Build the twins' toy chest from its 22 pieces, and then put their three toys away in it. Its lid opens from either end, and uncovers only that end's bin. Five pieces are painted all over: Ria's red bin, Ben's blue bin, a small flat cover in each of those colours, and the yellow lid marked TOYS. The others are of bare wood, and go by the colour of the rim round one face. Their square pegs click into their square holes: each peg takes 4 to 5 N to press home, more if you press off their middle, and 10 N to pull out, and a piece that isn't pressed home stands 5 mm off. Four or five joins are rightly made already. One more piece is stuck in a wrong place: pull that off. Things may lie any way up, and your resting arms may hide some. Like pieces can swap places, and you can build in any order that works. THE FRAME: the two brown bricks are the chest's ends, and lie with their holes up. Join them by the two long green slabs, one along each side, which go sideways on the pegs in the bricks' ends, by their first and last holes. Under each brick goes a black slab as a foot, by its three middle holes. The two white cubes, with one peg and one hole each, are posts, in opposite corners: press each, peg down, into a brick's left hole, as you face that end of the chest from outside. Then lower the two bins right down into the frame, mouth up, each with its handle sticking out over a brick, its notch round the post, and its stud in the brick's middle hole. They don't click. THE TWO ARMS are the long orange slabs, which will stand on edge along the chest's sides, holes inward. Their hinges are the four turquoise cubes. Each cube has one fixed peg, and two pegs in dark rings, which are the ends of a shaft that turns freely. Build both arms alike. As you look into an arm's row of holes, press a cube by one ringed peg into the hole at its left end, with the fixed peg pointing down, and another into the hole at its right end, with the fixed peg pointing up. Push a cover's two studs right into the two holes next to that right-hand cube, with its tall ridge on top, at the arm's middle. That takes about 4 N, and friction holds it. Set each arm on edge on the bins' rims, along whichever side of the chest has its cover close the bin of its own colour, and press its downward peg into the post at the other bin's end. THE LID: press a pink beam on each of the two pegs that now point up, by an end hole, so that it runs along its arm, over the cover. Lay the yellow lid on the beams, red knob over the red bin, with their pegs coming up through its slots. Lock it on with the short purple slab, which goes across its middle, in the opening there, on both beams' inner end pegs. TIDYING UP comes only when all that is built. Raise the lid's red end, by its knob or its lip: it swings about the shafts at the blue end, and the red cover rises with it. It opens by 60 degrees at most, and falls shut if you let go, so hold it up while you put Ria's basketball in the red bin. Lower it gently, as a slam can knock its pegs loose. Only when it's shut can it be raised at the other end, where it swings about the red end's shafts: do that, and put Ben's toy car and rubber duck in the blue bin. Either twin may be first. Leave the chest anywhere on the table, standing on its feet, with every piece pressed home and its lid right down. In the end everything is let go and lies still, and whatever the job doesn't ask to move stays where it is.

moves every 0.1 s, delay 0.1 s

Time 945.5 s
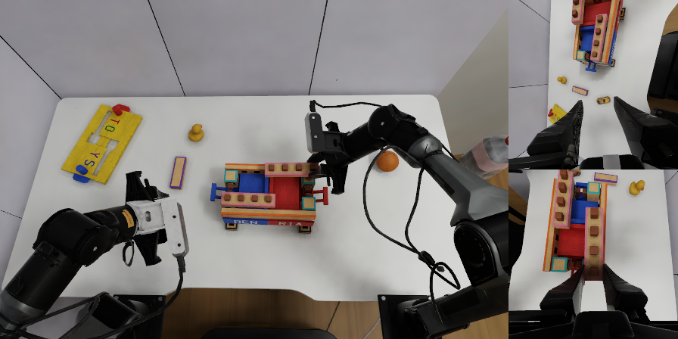C567 R528679327449586499500501600031 L452656297522588542521538410053

R497505495499503500490
R499504499
R500505500
R500506500
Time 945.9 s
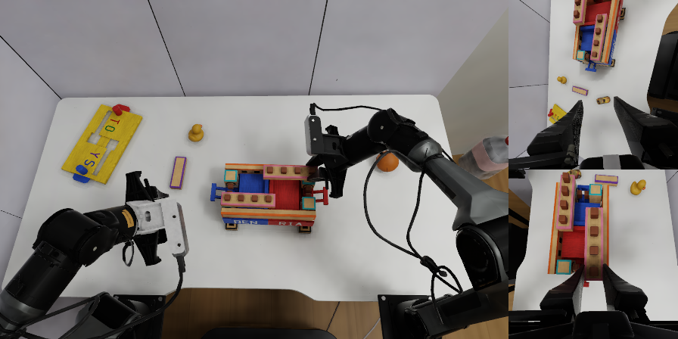C567 R527680326449586499503503600031 L452656297522588542521538410053

R500508500
R500509499
R500509499
R500508499
R499506500
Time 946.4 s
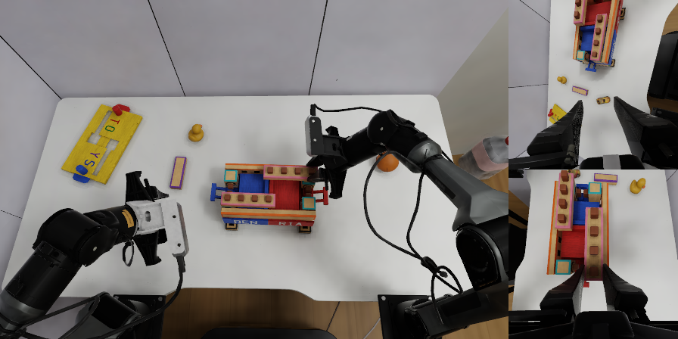C567 R527680326449586499504503600031 L452656297522588542521538410053

R499506500
R500506500
R500506500
R499506500
R499506500
R500506500
R500506500
R500506500
R500506500
R500506500
R499506499
R499505499
R499503499
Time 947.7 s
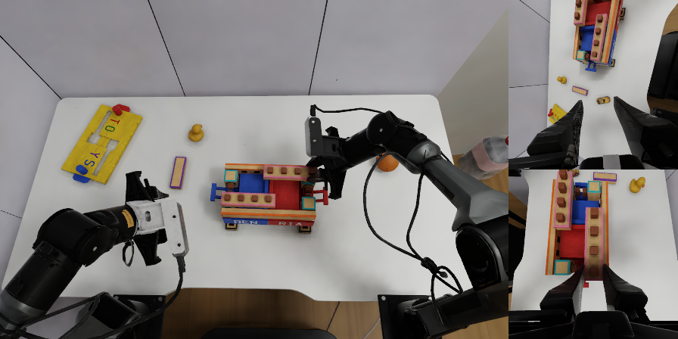C567 R527681326449586500504502600031 L452656297522588542521538410053

R500502499
R500502499
R500502499
R500502499
R500502500
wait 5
R499500500
R499501500
R499502500
R500503500
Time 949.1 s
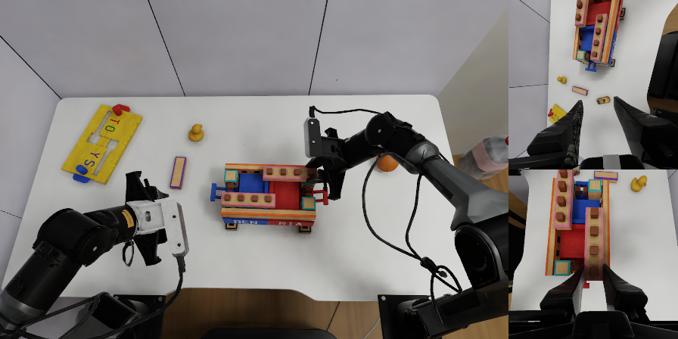C567 R527682326449586500504503600031 L452656297522588542521538410053

R500503500
R500503500
R500502500
R500502500
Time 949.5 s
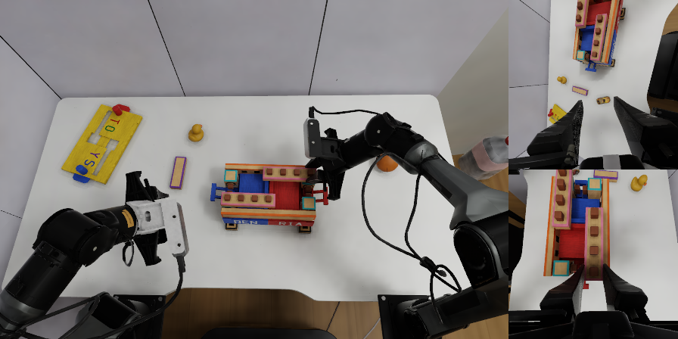C567 R527683326449586500504503600031 L452656297522588542521538410053

R500503499
R500504499
R500504499
R500503500
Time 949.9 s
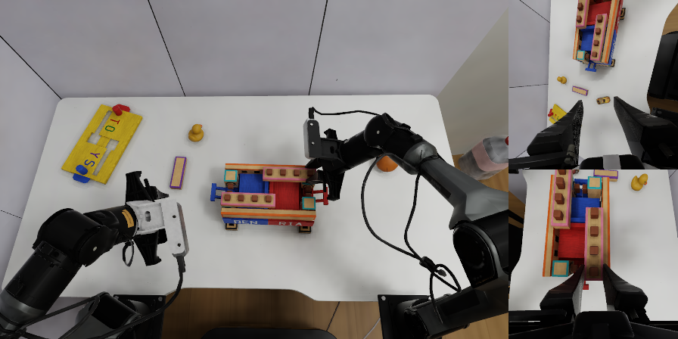C567 R527683326449586500504503600031 L452656297522588542521538410053

hold
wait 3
R502507498498500499490
R504513496497500498490
R505518494496499497490
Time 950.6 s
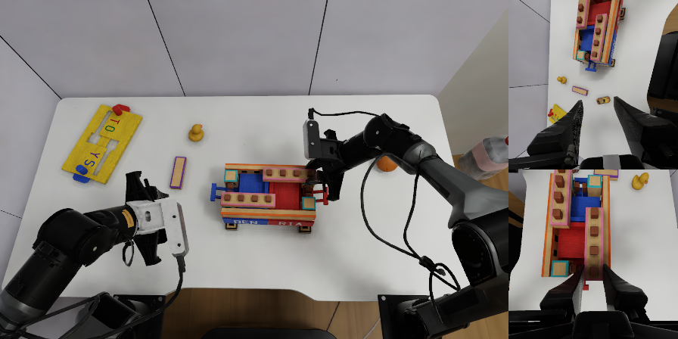C567 R527684326449586500504503600031 L452656297522588542521538410053

R506523492495499496490
R507526490494499496490
R508528488493499495490
R509529488492499495490
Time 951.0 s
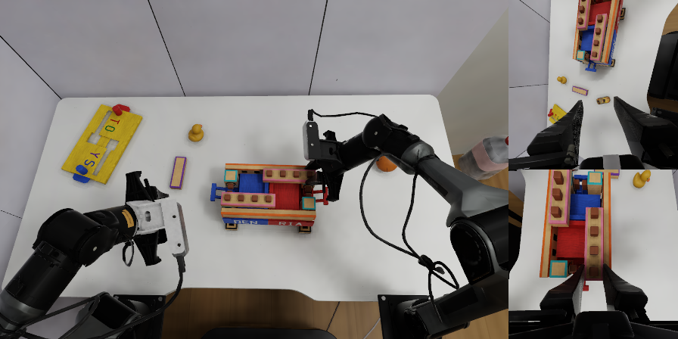C567 R527685326449586499504503600031 L452656297522588542521538410053

R509529488492499495490
R508528488493499495490
R508528488493499495490
R506519493495499497490
R504511496497500498490
R503508497498500499490
R502505498499500499490
R501502499500500500490
R500498501500501500490
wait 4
R501499500500500500526
R501499500500500500526
R501499500500500500521
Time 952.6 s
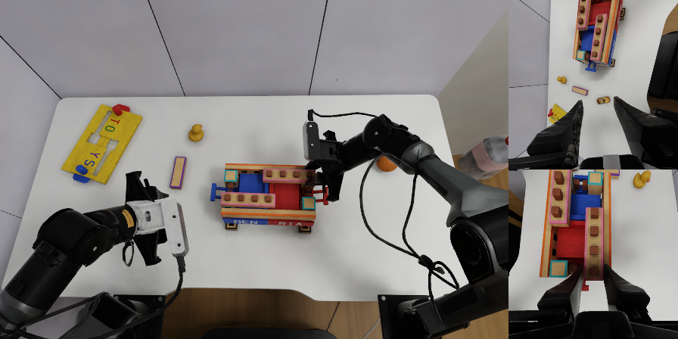C567 R527685326449586499503503600043 L452656297522588542521538410053

hold
hold
hold
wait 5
R505491500 L498500506499494499490
